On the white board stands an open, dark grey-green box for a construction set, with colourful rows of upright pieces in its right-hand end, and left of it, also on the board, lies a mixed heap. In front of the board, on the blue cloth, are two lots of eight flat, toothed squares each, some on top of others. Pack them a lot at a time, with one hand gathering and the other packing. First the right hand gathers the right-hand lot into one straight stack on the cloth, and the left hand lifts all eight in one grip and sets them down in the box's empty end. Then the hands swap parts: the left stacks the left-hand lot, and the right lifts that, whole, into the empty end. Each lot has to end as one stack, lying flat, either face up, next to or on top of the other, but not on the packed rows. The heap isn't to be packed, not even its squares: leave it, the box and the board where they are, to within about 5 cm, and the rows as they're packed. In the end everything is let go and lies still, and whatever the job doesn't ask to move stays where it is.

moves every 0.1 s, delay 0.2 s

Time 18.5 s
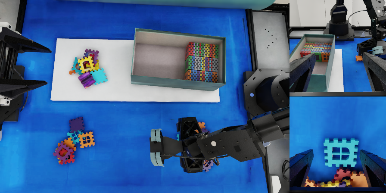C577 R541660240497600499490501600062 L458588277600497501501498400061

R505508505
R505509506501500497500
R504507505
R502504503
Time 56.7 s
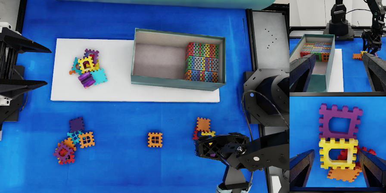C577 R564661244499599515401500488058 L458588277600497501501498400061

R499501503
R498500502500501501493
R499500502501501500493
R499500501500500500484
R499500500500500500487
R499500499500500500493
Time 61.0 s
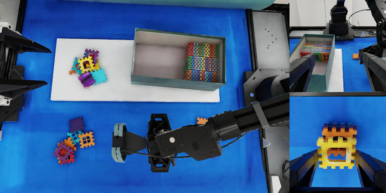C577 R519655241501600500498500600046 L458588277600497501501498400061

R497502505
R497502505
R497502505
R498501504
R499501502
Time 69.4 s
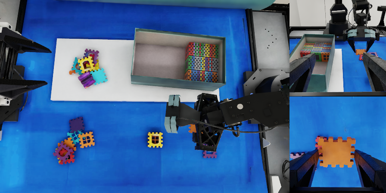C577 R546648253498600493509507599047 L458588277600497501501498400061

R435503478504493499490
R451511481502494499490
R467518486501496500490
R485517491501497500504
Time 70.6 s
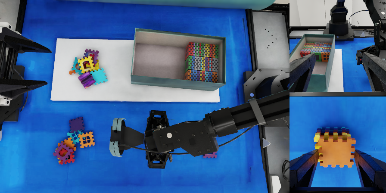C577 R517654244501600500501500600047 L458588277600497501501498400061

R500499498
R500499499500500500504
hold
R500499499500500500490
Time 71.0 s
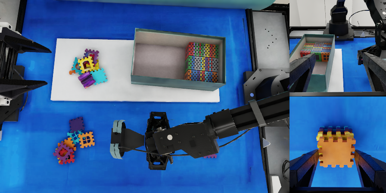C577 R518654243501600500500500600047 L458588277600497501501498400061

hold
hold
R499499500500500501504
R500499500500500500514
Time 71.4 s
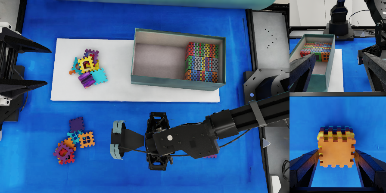C577 R518654243501600500500500600047 L458588277600497501501498400061

R500499501500500500512
R500487500500500500508
R500474500
R517470496
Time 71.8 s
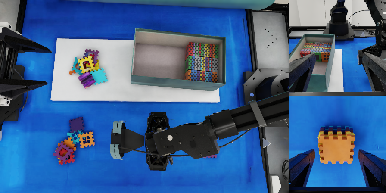C577 R518654243501600500500500600058 L458588277600497501501498400061

R533469493
R555483488499499502500
R568497486
R574504486500498501500
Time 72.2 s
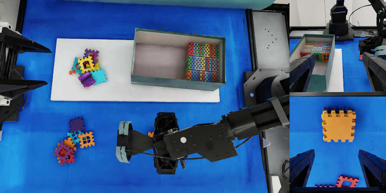C577 R525646241501600500500500600058 L458588277600497501501498400061

R576507487
R572510489
R567512491501499500500
R545520496
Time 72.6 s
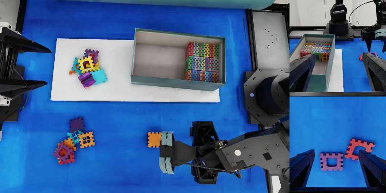C577 R549646236499600500499500600058 L458588277600497501501498400061

R525527500
R510521504
R506514505
R505510505502500498500
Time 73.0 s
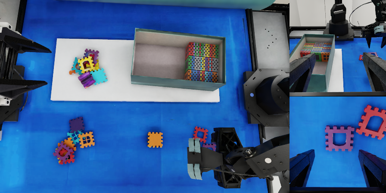C577 R563651233498600499497501600058 L458588277600497501501498400061

R505508505502500498500
R505508506503500498500
R506508506503500498500
R505506504
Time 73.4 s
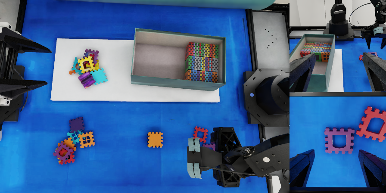C577 R563652233497600499498501600058 L458588277600497501501498400061

R503504501
R501502501
hold
hold
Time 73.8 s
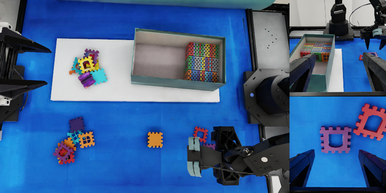C577 R564654235499600501498499600058 L458588277600497501501498400061

hold
R501514499499500499500
R501529499
R501527499
R500518500
R500508499
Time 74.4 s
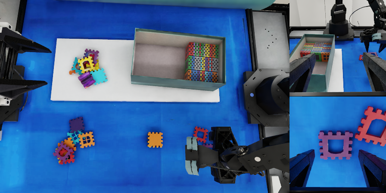C577 R564661234499600501498499600058 L458588277600497501501498400061

R500503500
hold
hold
hold
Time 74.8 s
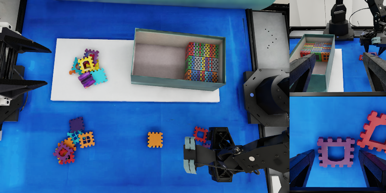C577 R564662234499600501498499600058 L458588277600497501501498400061

R500501500500499500481
R501501500500499499481
R501501501500499499489
R500501501500500500493
R500501501500500500493
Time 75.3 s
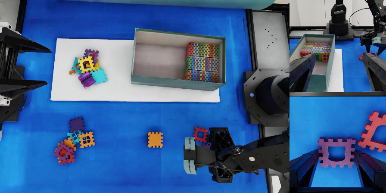C577 R564662234499600500497500600047 L458588277600497501501498400061

R501501501500500499493
R500499501
R500497501
R499493501
R499488500
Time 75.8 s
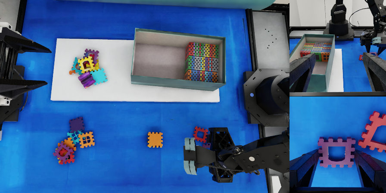C577 R564662234500600500497500600047 L458588277600497501501498400061

R498480500
R495471498
R493476496498500503490
R493484496498501503490
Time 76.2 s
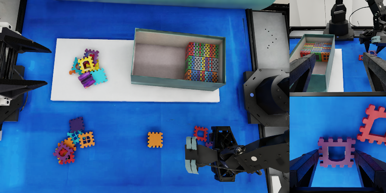C577 R566660235503600503497498600047 L458588277600497501501498400061

R493490496498501503504
R493491496498501503500
R493492496498501503490
R493492495498500503490
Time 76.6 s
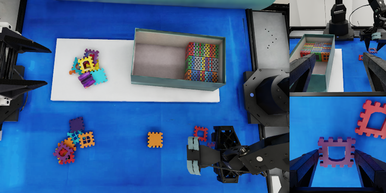C577 R566657235503600503497498600047 L458588277600497501501498400061

R494493497498500502504
R496496498
R498498500500501501490
hold
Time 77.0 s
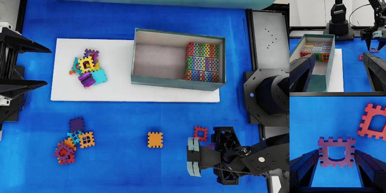C577 R565655234501600501497499600047 L458588277600497501501498400061

R499500500500500500504
hold
R500500500500500500490
R493491502
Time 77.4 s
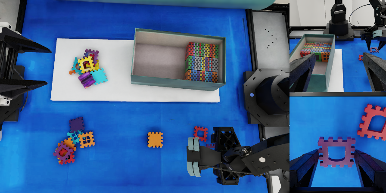C577 R564655234500600501497499600047 L458588277600497501501498400061

R484481503500500500504
R462476508
R447477513500502499490
R433488517500503498490
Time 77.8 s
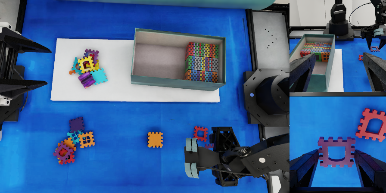C577 R561651234500600501496499600047 L458588277600497501501498400061

R427497518500503498504
R426504518
R426505517500502499490
R445514512
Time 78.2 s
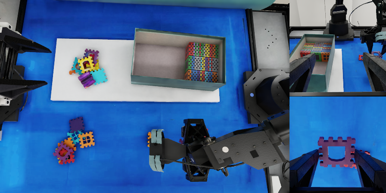C577 R537646239500600500498500600047 L458588277600497501501498400061

R463522508500501499504
R482522503
R492517500500500500490
R498510500
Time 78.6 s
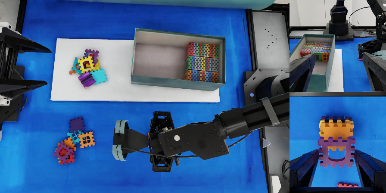C577 R519651242501600500500500600047 L458588277600497501501498400061

R498504500500500501504
R500503500
R500502500500500499490
R501503500
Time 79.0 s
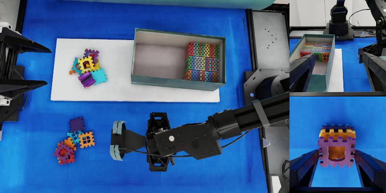C577 R518653242500600500500500600047 L458588277600497501501498400061

R500502500500500500504
hold
R500501500500500500490
hold
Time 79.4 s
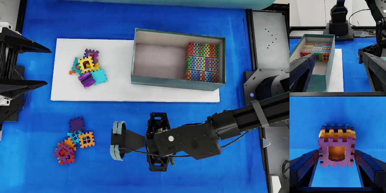C577 R518653242501600500500500600047 L458588277600497501501498400061

R501501500500500499504
hold
R500500500500500500514
R500499500500500500512
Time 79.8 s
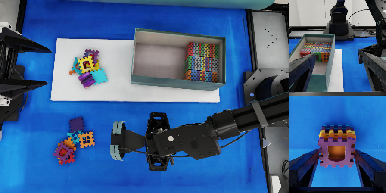C577 R518653242501600500500500600047 L458588277600497501501498400061

R499486500500500501508
R500475500
R519470502499502501500
R539469503499505503500
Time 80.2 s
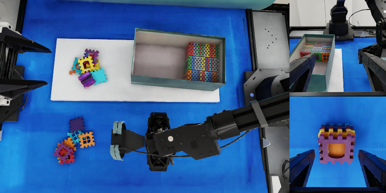C577 R518653242502600501500499600058 L458588277600497501501498400061

R562483506499507502500
R576498506500508502500
R579506505500508501500
R578510506500507501500
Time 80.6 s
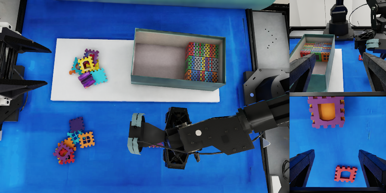C577 R532646245501600500508500600058 L458588277600497501501498400061

R554519504500504501500
R532528502
R515522501
R508512501
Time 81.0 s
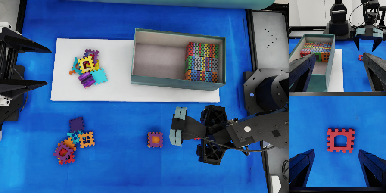C577 R554650247499600499516501599058 L458588277600497501501498400061

R507508502
R507506501
R506506501
R506506501
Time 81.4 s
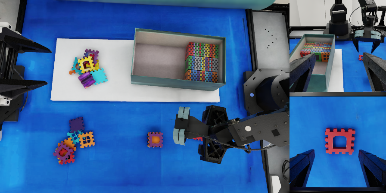C577 R555652248497600499516502599058 L458588277600497501501498400061

R505505500
R503503500
R502501500
hold
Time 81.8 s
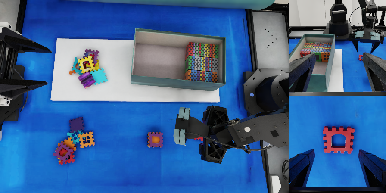C577 R556654248499600500516500599058 L458588277600497501501498400061

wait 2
R500514501500501500500
R501529502
R501527502
R499517501
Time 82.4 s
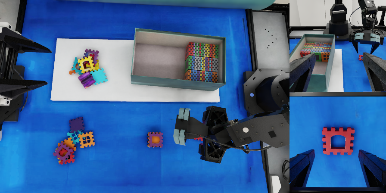C577 R557657248499600500516500599058 L458588277600497501501498400061

R500508501
R500504501
hold
R500502501
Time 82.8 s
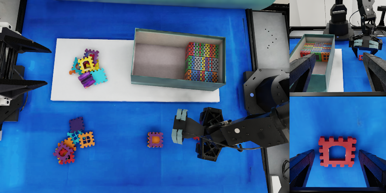C577 R557662248499600500516500599058 L458588277600497501501498400061

R500502501500500500493
R500502501500500499493
R500502501500500499483
R499501501500500500487
R500500501500500500492
